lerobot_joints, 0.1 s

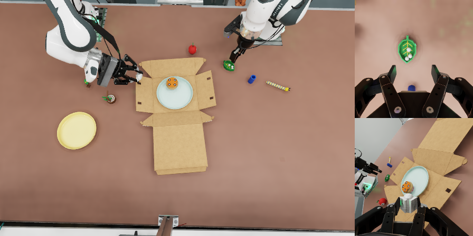R joints 23 6 7 -143 92 139 -88, 383 -155 146, 0 78 -63, 62 -49 -61, 41. L joints -42 -16 1 -172 2 156 89, 230 319 87, -1 1 -100, -73 68 1, 72. Camera 838 29 927, -32 -1 -95, -2 100 0
{"right_j1.pos": 23.3, "right_j2.pos": 6.0, "right_j3.pos": 7.5, "right_j4.pos": -143.3, "right_j5.pos": 91.5, "right_j6.pos": 138.6, "right_j7.pos": -87.9, "right_grip.pos": 46, "left_j1.pos": -41.5, "left_j2.pos": -16.5, "left_j3.pos": 0.9, "left_j4.pos": -172.2, "left_j5.pos": 2.2, "left_j6.pos": 155.5, "left_j7.pos": 89.2, "left_grip.pos": 81}

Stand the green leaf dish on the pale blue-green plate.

{"right_j1.pos": 22.7, "right_j2.pos": 7.4, "right_j3.pos": 7.6, "right_j4.pos": -142.6, "right_j5.pos": 93.1, "right_j6.pos": 138.0, "right_j7.pos": -89.3, "right_grip.pos": 31, "left_j1.pos": -41.5, "left_j2.pos": -16.5, "left_j3.pos": 0.9, "left_j4.pos": -172.2, "left_j5.pos": 2.2, "left_j6.pos": 155.5, "left_j7.pos": 89.2, "left_grip.pos": 81}
